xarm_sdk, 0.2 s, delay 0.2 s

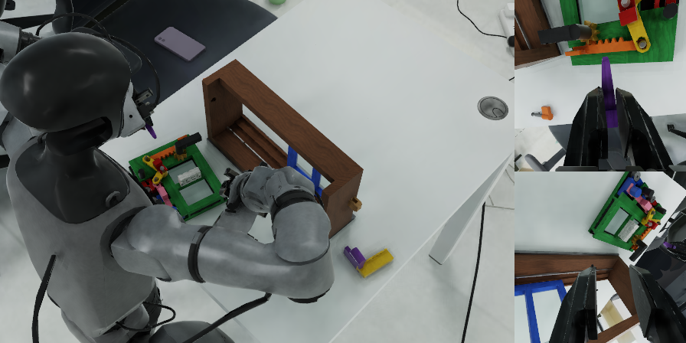R 196 -72 155, 11 54 -83, -37 80 47, 28. L 217 185 95, 27 -28 -92, -86 36 -36, 11. Camera -168 -475 1054, 40 38 -84, 69 -72 0
right.set_servo_cartesian([196.0, -71.8, 155.2, 150.4, 16.8, -164.8])
right.set_gripper_position(294)
left.set_servo_cartesian([217.5, 184.7, 95.3, -158.8, -8.1, -116.1])
left.set_gripper_position(112)

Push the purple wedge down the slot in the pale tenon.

right.set_servo_cartesian([210.4, -60.6, 118.4, 141.1, 7.4, -158.1])
right.set_gripper_position(303)
left.set_servo_cartesian([209.7, 157.7, 104.6, -153.5, -1.8, -134.8])
left.set_gripper_position(0)
